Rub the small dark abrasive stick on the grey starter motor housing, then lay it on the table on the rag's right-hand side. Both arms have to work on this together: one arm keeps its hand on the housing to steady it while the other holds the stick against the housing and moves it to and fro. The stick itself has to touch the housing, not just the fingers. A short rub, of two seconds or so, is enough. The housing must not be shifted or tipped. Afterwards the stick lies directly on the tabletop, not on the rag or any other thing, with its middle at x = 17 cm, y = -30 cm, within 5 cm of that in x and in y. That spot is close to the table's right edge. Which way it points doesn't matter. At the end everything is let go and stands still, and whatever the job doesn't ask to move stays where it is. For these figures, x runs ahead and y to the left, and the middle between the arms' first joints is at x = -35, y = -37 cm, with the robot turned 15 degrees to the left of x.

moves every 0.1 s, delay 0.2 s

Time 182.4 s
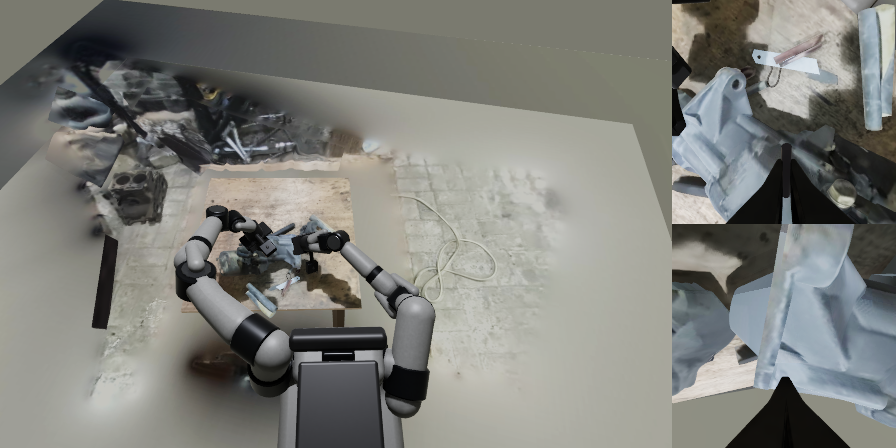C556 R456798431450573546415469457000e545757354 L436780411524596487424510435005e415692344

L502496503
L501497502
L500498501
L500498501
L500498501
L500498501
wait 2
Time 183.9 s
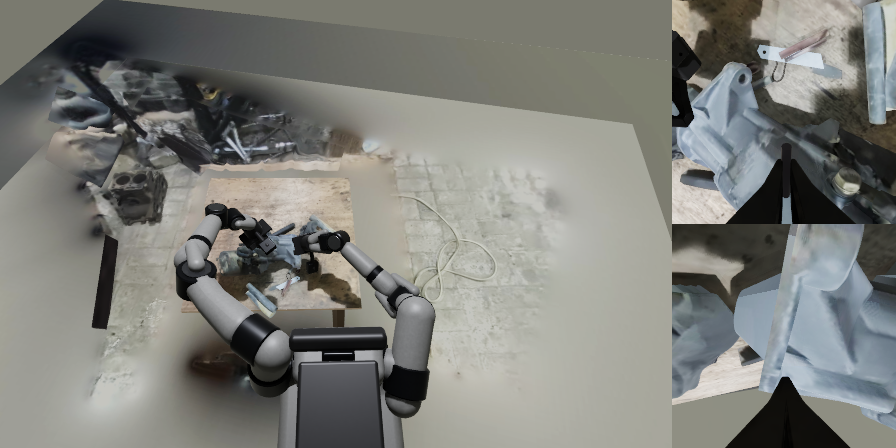C556 R457799431450574546415469457000e546757354 L435778413524596489424512436005e415692345

R499506501e501494504 L497509499
R500505501e502493504 L499507499
R500504500 L499506499
R501503500 L502505503
R501503499 L504505506
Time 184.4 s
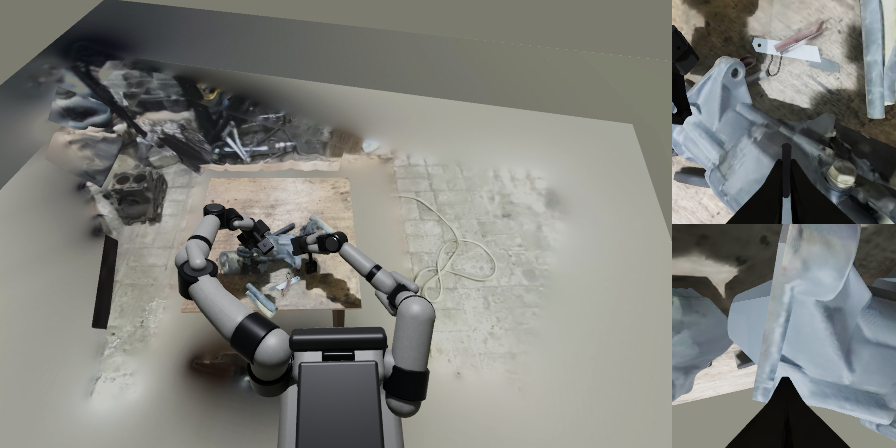C556 R455800431450573546415469456000e545755355 L433780414524596489424511436005e416694346

R501503499 L508505512
R501503499 L510506515
R501503500e502495503 L509506513
R501502500e502494503 L508507508
R501503499 L501506498
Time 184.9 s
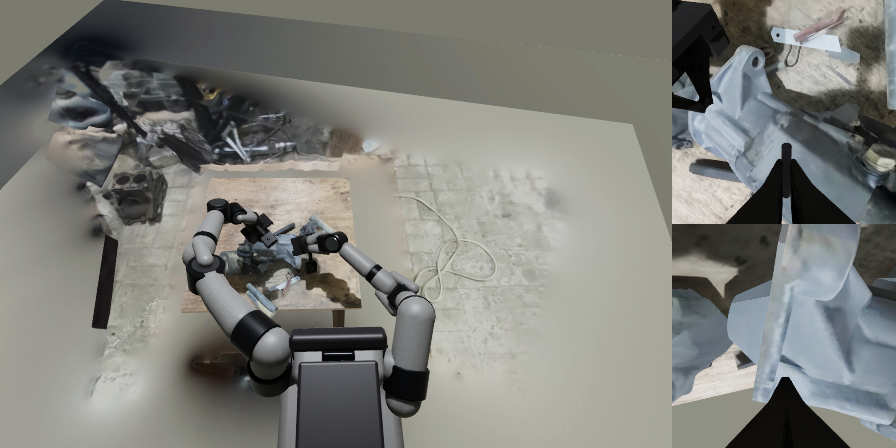C556 R455800431450573546415469456000e545755355 L436779421525596490425513436005e419697350

R501502499 L497505491
L491504483
L486503480
R501502499 L486500484
L488500488
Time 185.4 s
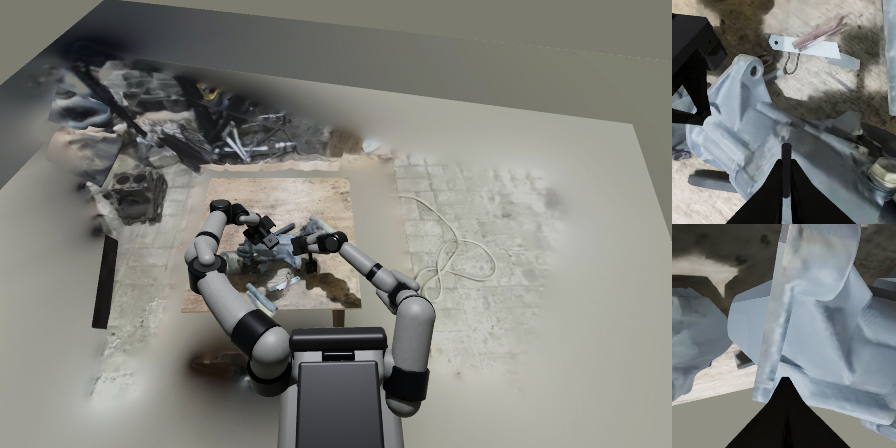C556 R455800432450573546415469456000e546754356 L437781418525596487423511437005e419697350

L494502497
L500503504
L504503512
L509504517e507513512
L509506513e506514511
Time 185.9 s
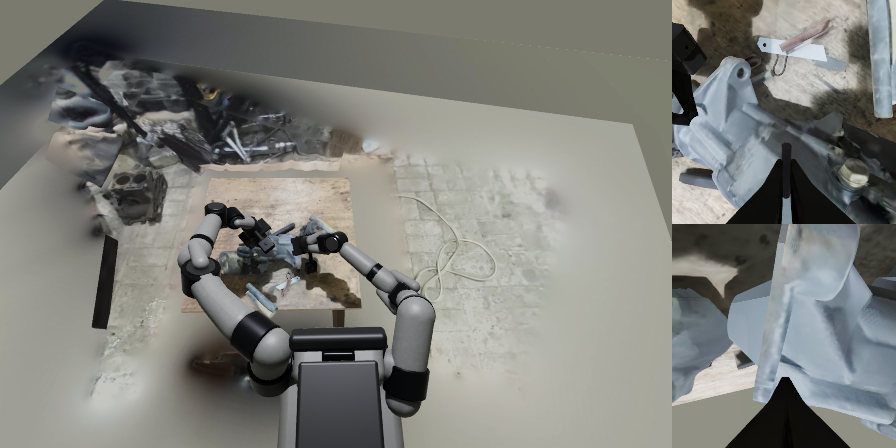C556 R455800432449573546416469456000e546754356 L435780416525596489424512436005e417696348

L506509507
L499508498
L496505492
L492504484
L486504480
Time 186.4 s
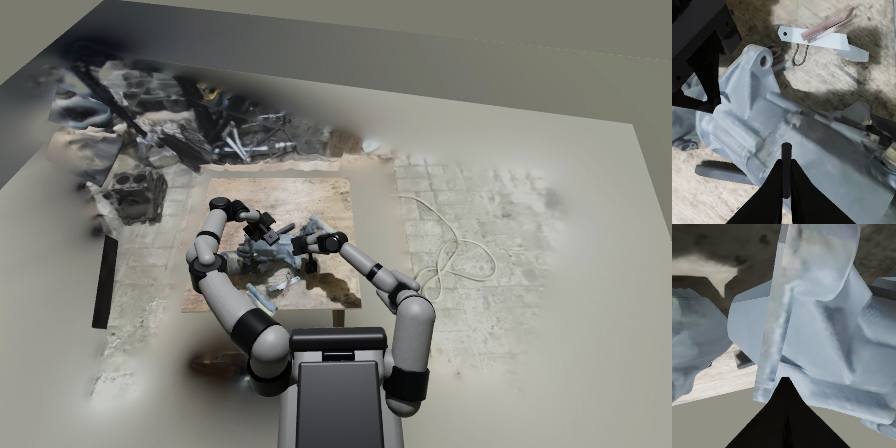C556 R455800432449573547416469456000e546754356 L438780421525596489424512437005e419699351

L486501483
L488501487
L494502496
Re501496502 L499503504
Re501496502 L504503513
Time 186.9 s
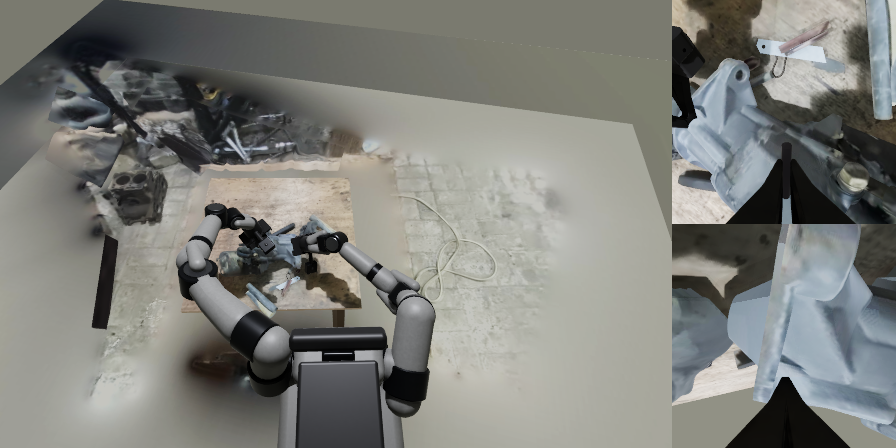C556 R455800432449573547416469456000e546754356 L435781415525596488423512437005e415696347

L508504518
L509506513
L508508507
L501506498
L496505491
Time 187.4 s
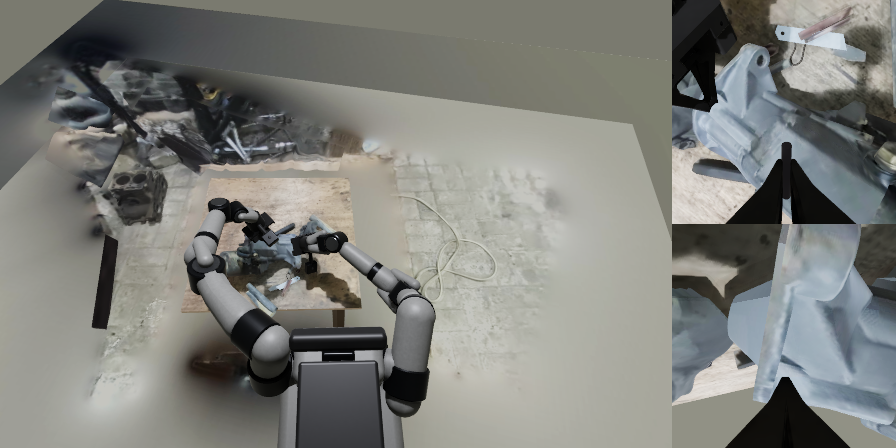C556 R455800432449573546415469456000e547753356 L437780422525596489424512436005e419698350

L491504484
L486503480
L486501483
L487501487e487496487
L492502492e491500492
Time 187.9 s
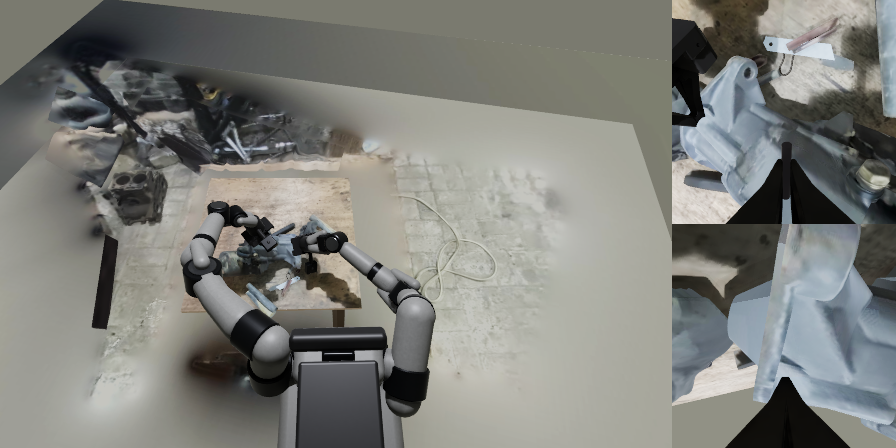C556 R455800432449573546415469456000e547753356 L436781417525596488423512437005e417697348

L494503496
L498505498
L499505498
L498505497
L498505497
L498505498
L498504498
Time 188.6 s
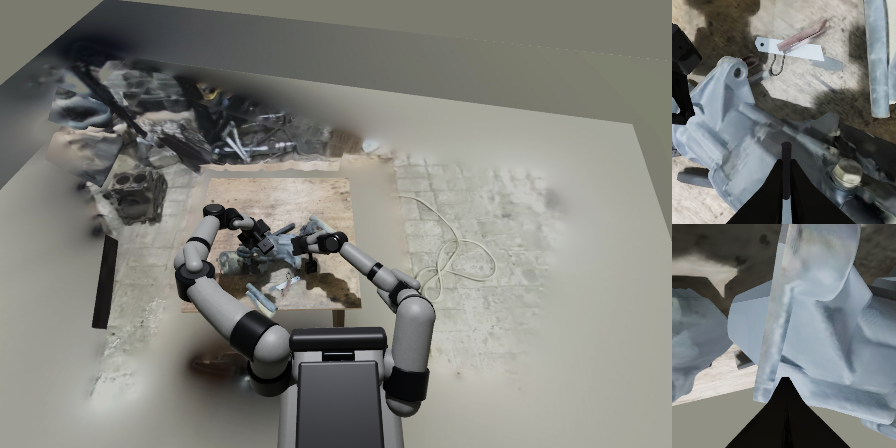C556 R455800432449573546415469456000e547753356 L434780415525596489424512436005e414696345

L499504497
L499504497
L499503499
L498503499
L499503499
